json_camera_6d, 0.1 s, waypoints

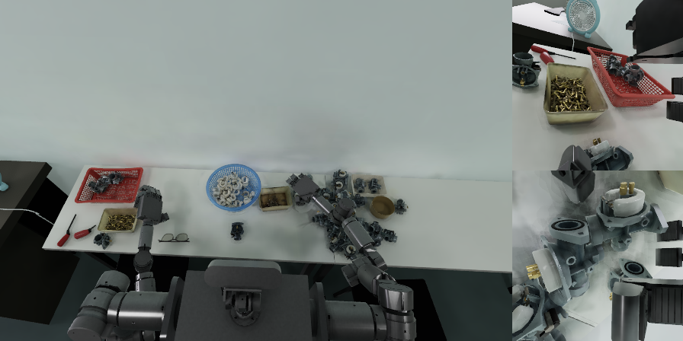R 234 119 1442, 11 41 90, 15 89 -42, 87, tips -59 -45 148, -86 -145 147, -61 -163 144, -6 -90 64. L -525 180 1283, -60 40 69, -35 -91 22, 108, tips -60 56 144, -85 177 130, -65 205 125, -11 105 33. Camera 1284, 0 -57 -82
{"right": {"position": [0.234, 0.119, 1.442], "rotation": [0.982, -0.183, -0.039, 0.149, 0.893, -0.424], "gripper": 0.087, "thumb": [-0.059, -0.045, 0.148], "index": [-0.086, -0.145, 0.147], "middle": [-0.061, -0.163, 0.144], "ring": [-0.006, -0.090, 0.064]}, "left": {"position": [-0.525, 0.180, 1.283], "rotation": [-0.716, 0.112, -0.689, -0.355, -0.908, 0.221], "gripper": 0.108, "thumb": [-0.060, 0.056, 0.144], "index": [-0.085, 0.177, 0.130], "middle": [-0.065, 0.205, 0.125], "ring": [-0.011, 0.105, 0.033]}}

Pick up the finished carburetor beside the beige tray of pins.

{"right": {"position": [0.234, 0.122, 1.444], "rotation": [0.983, -0.178, -0.045, 0.143, 0.895, -0.422], "gripper": 0.089, "thumb": [-0.059, -0.045, 0.148], "index": [-0.086, -0.144, 0.146], "middle": [-0.061, -0.162, 0.144], "ring": [-0.006, -0.090, 0.064]}, "left": {"position": [-0.525, 0.180, 1.283], "rotation": [-0.717, 0.106, -0.689, -0.353, -0.907, 0.228], "gripper": 0.111, "thumb": [-0.059, 0.057, 0.144], "index": [-0.085, 0.176, 0.130], "middle": [-0.064, 0.204, 0.126], "ring": [-0.011, 0.105, 0.032]}}
